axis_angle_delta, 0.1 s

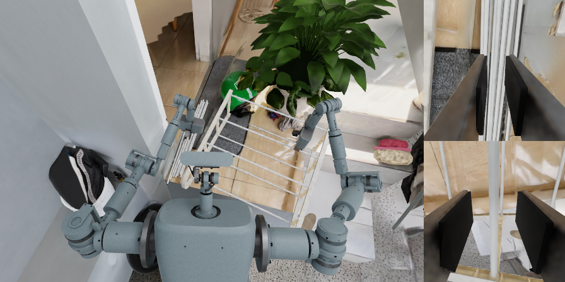R 522 -449 269, 0 1 -100, 91 -41 -1, 37. L 625 143 165, 3 14 -99, 17 98 14, 15. Camera -128 -29 1364, 52 2 -86, 4 -100 -1

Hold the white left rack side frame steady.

right position: 0.0 0.0 -0.1; rotation: -0.34 -0.01 0.94 0.1; gripper: 3.6
left position: 2.3 0.4 -3.2; rotation: -0.86 0.26 -0.44 3.3; gripper: 1.4
